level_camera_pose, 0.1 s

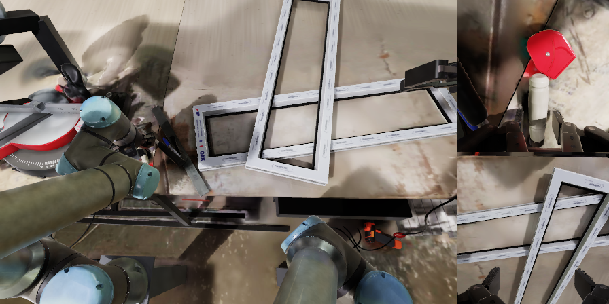R 365 347 298, 1 89 46, -100 0 2, 87. L -320 730 358, -7 98 16, -92 0 -39, 38. Camera 753, -2 90 43, 100 2 0
R591587325501589546400500502087 L420683339493598516408500461038

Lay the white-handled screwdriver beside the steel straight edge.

L420683340494598516408500461000
